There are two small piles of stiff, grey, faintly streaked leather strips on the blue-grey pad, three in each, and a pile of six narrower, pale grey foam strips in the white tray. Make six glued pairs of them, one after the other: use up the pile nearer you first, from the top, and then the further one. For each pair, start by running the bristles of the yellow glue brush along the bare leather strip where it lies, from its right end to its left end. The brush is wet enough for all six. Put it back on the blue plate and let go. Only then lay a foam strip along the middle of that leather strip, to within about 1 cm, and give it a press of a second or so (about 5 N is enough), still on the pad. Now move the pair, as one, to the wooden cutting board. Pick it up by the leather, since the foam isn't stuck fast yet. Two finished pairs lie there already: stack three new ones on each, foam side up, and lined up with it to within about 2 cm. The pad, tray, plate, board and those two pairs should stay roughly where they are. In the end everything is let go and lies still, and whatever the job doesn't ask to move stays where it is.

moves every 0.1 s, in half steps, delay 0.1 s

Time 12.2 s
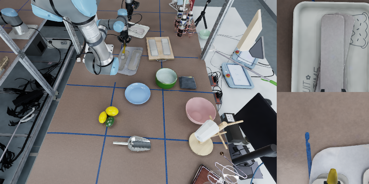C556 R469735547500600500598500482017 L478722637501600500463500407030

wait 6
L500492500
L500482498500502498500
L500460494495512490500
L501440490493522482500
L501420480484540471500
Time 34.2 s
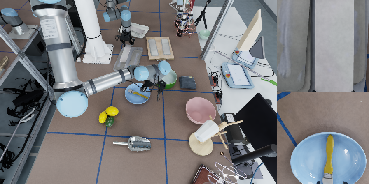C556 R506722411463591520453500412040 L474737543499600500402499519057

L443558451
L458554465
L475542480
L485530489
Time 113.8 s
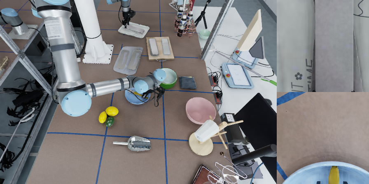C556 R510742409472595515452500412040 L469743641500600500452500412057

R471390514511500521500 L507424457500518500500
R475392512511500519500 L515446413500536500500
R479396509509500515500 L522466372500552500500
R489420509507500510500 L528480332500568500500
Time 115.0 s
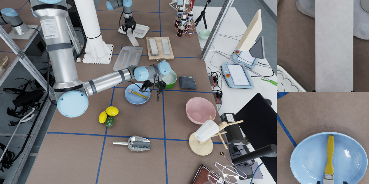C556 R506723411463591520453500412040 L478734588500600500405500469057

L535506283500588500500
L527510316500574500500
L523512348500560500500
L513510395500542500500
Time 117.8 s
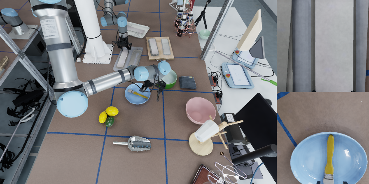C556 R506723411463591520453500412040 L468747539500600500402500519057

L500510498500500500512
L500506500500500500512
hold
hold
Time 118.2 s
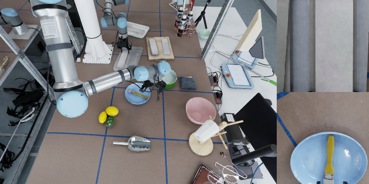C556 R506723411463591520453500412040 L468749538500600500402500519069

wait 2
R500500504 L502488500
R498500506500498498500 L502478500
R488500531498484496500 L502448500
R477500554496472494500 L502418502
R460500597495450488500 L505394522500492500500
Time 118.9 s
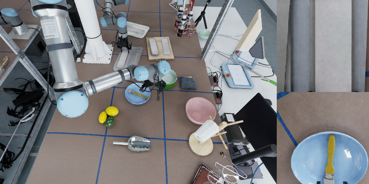C556 R505723412463591519454500411040 L468747538500600500402500519069

R446500632495432484500 L509376544500484500500
R434500662497416480500 L514378589500468500500
R425500681497406478500 L518386633500454500500
R420498693498400476490 L523414671500440500500
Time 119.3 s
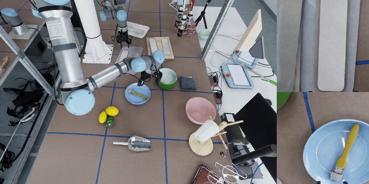C556 R500724426465593508478500402040 L468733543500600499401500514069

R418498699500396476490 L524438699500430500500
R416498702504396476490 L528462717500424500500
R417498704506396476490 L528478725500420500500
R417498706509396477500 L528486729500420500500
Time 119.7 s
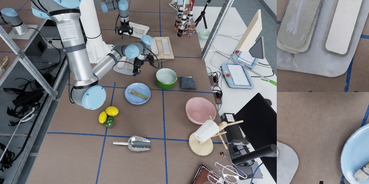C556 R491724450474596494520500402030 L471725565500600500401500487069

R417498706511394477500 L528490731500420500500
R417498708515394479500 L528492731500418500500
R417496708517394481500 L527494733500418500500
R415508708519394483500 L527494733500418500500
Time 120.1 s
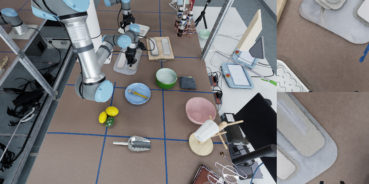C556 R481724474487599490560500420030 L475725592500600500411500455069

R415518708519394485500 L527494733500418500500
R420548697519402487500 L526494723500422500500
R425578683519408491500 L525494715500424500500
R439590648516426493500 L521494679500438500500
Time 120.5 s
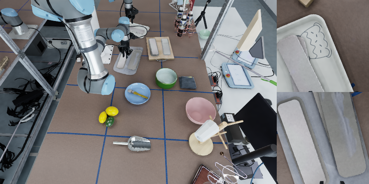C556 R471726499497600494588500453030 L478725620500600500431500428069

R451596615512442495500 L517496647500448500500
R469576574508462498500 L510498602500464500500
R481556543504478498500 L506498564500478500500
R489534523502488500500 L504498536500488500500
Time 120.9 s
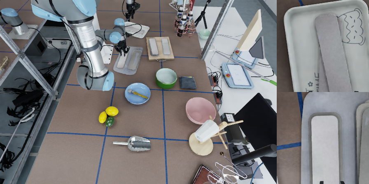C556 R465738514500600500598500479030 L480724639500600500450500413069

R495518510 L501498518500494500500
R496510506 L501500510
R498504502 L500500506
L500500504
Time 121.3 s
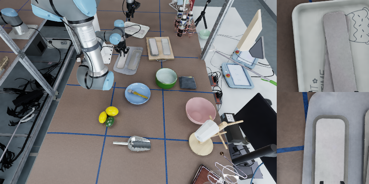C556 R464740516500600500598500481030 L480724641500600500452500412069

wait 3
R498510500
R498520502
R500534500
R500548500
R500544500
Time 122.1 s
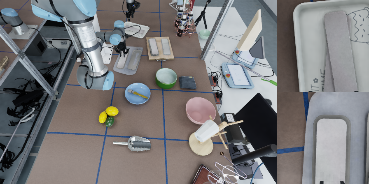C556 R464742516500600500598500481030 L480724641500600500452500412069

R500540498
R500530496
R500524496
R500518496
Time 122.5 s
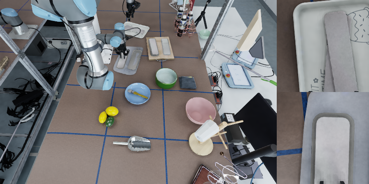C556 R464746516500600500598500482030 L480724641500600500452500412069

R500512496
R500508496
R502506498
R502504498
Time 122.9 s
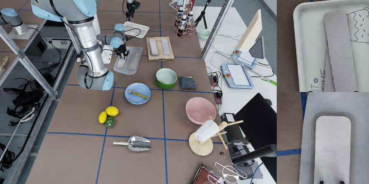C556 R464748516500600500598500482030 L480724641500600500452500412069

R502504498
R500502496
R500502496
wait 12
R500500496
R500498496
R500494496500502500540
R500492496500502500540
R500494498500502500540
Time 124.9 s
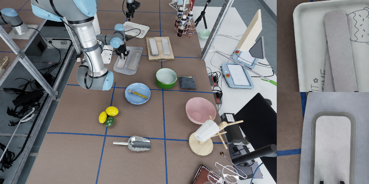C556 R464748516500600500598500481030 L480724641500600500452500412069

R502494498500500500540
R502500500500500500536
R502504500500500500520
R502512500500500500511
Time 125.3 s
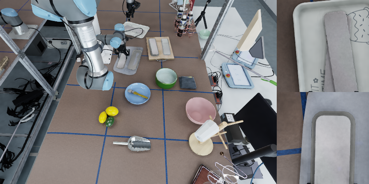C556 R464748516500600500598500481070 L480724641500600500452500412069

R502518500500500500511
R502520498
R502520500
R500516500
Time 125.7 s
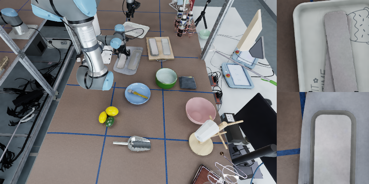C556 R464749516500600500598500481081 L480724641500600500452500412069

R500512498
R500510498
R500506498
R500506498
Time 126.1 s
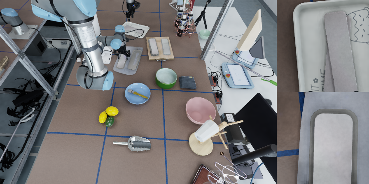C556 R464751516500600501598500481081 L480724641500600500452500412069

R500504498
hold
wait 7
R500500500500500500492
R500500502500500500492
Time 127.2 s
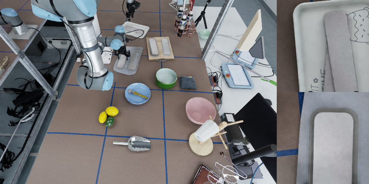C556 R464752516500600500598500481081 L480724641500600500452500412069

R500500502500500500492
hold
R500498500
hold
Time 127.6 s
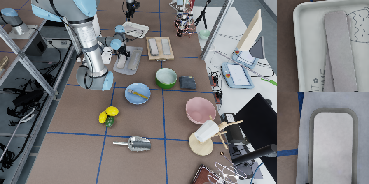C556 R464751516500600500598500481075 L480724641500600500452500412069

R500488500
R500476500
R500446500
R502418502
R516396507500498498500
R531380514500496498500
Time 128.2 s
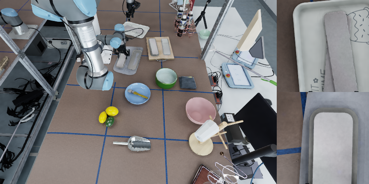C556 R464747516500600500598500481075 L480724641500600500452500412069

R564392528500492498500
R591408538500488500500
R626436552502484500500
R652458563502480500500
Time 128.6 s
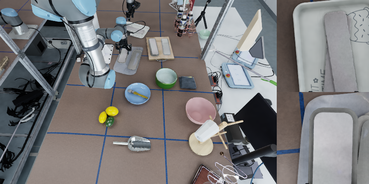C556 R472733519500600500599500485075 L480724641500600500452500412069

R673476569500478500500
R685486575500476500500
R691490576500476500500
R695492578502474500500
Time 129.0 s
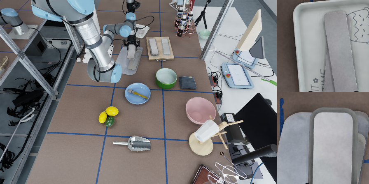C556 R489731526500600500600500492075 L480724641500600500452500412069

R685492575502476500500
R675492569502478500500
R646492557502482500500
R619492547500484500500
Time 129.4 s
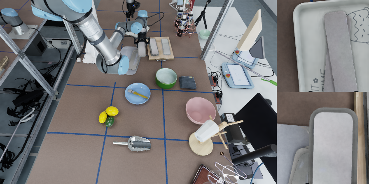C556 R511731535500600500600500502075 L480724641500600500452500412069

R582492533500490500500
R556494523500492498500
R533494514
R519494509
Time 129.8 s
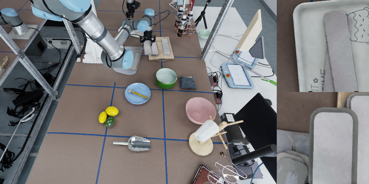C556 R522731539500600500600500508075 L480724641500600500452500412069

R512494505
R508494503
R506494504
R506494502
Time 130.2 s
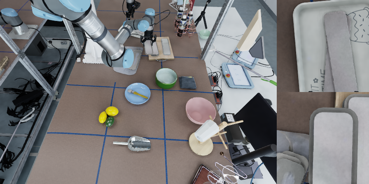C556 R523731540500600500600500508075 L480724641500600500452500412069

R506494502
R504494502
R504496502
R504496502
R504496502
R504496502
R504496502
R502496502
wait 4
R506500506
R513500511
R530504528
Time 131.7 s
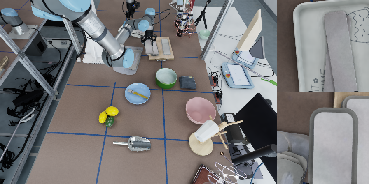C556 R524730540501600500600499508075 L480724641500600500452500412069

R545508543
R562524558
R572538570
R568554566
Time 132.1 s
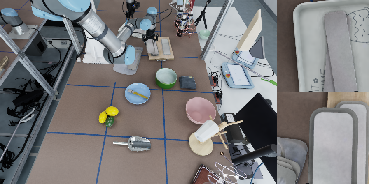C556 R530732546501600500600499508075 L480724641500600500452500412069

R562564560
R545558541
R528550528
R515536515
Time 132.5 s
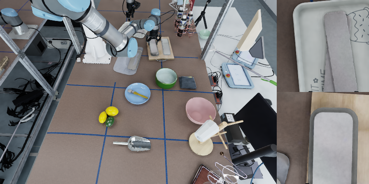C556 R537739552501600500600499508075 L480724641500600500452500412069

R506526508
R502520504500500502508
R500516502500500502508
R498512502500500502508
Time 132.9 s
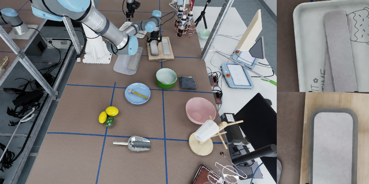C556 R538741553501600500600499508075 L480724641500600500452500412069

R496508502500500500508
R496504502
R496502502
R496502502
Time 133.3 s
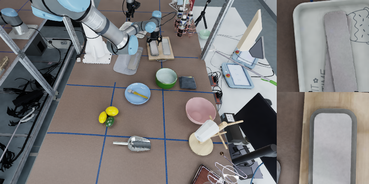C556 R538742553500600500600500508083 L480724641500600500452500412069

R494502502
R494504502
R494504500
R494504500
R494504500
R494504500
R494504500
R494506500
R496504498
R498504498
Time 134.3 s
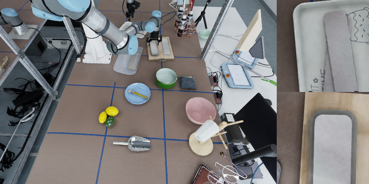C556 R538742554501600500600499508083 L480724641500600500452500412069

R500504498
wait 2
R500494498
R500486498
R497462490500504500500
R497440482498508500500
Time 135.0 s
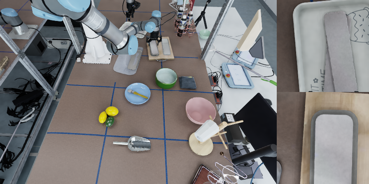C556 R537742553501600500600499508083 L480724641500600500452500412069

R491420448496522500500
R489406415494536500500
R478406367490556501460
R469412330486572503460
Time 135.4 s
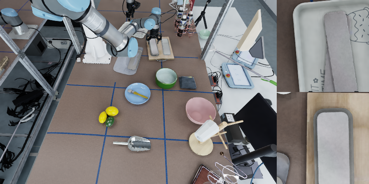C556 R536734549500600499600500501083 L480724641500600500452500412069

R461432300484584503460
R456452282482592505490
R454470274482596507473
R452482271483598509489
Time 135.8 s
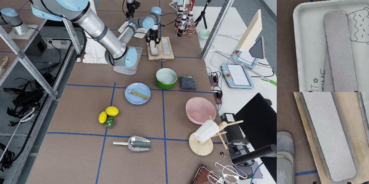C556 R531725527497600493595500469047 L480724641500600500452500412069

R451488269483598511500
R451492269483598511500
R451494269485598513500
R452494271487598515500
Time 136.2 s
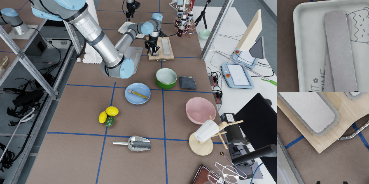C556 R525724500489599488575500434040 L480724641500600500452500412069

R452494271489598517500
R450494273489598517500
R450494273491600519500
R450494273493600518500
